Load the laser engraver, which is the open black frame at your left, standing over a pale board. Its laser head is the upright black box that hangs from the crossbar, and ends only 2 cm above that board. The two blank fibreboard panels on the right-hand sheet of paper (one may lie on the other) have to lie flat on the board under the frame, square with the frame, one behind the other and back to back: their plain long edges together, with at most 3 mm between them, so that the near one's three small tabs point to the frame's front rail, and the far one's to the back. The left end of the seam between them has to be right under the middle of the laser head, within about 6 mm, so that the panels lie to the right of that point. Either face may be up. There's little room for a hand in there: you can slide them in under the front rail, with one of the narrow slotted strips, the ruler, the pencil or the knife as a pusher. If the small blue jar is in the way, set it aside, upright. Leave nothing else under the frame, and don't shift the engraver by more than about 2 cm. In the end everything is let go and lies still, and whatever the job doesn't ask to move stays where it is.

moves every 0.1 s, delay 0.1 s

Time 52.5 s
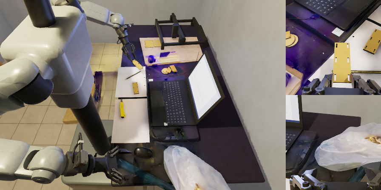C552 R495678302581555519523500403090e343614293 L486708497544574449426498433035e376610514

L499497537501485501490
L499497536501486501490
L498498536501486501490
L499499538501486501490
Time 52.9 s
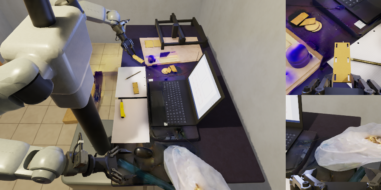C552 R495678302581555519523500403090e343614293 L486707511552575459440498420035e372611510

L498500536501487501490
L499500536501486501490
L499500538501485501490
L499501536501486501490
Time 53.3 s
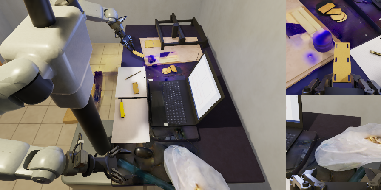C552 R495678302581555519523500403090e343614293 L484707525557577471457498410035e370612509

L499502536501486501490
L499503537501486501490
L498504536500487500490
L498505536500486500490
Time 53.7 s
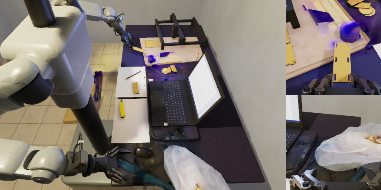C552 R495678302581555519523500403090e343614293 L484709539561578482475498403035e369614508

L497507538500485501490e504504502
L498507535500486502490e505503503
L498508535501487502490
L499507536501486501490
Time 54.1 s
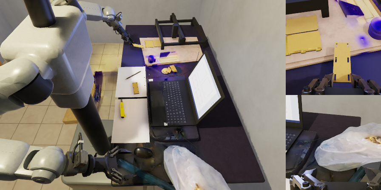C552 R495678302581555519523500403090e343614293 L482712554561579495495498400035e371617508

L498508534500487501490
L500504520500493501490
L500505515500496500490
L500507516
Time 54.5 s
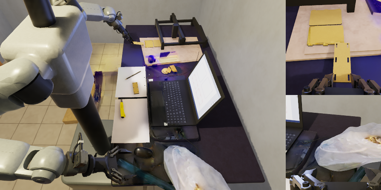C552 R495678302581555519523500403090e343614293 L481714563560580503507498400035e373619509

L499509517500497500490e510495509
L500507514e510494509
L499506511
L498505510500499501490
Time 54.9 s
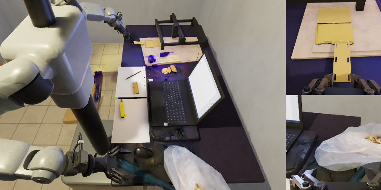C552 R495678302581555519523500403090e343614293 L480717568560580504510498400035e376619511

L500503508
L501502507500499500490
L501502506
L501502505
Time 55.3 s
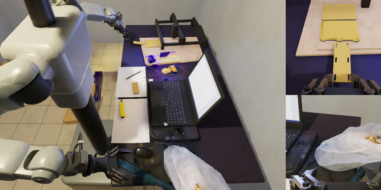C552 R495678302581555519523500403090e343614293 L480719571559580505511498401035e378619512

L501502505
L501502504
L501500503
L501499501
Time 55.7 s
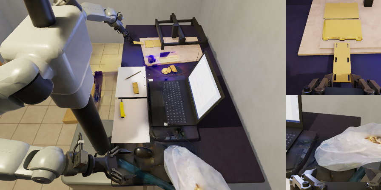C552 R495678302581555519523500403090e343614293 L480720572559580505511498401035e379619512

L502498501
L502498501
L502499501
hold
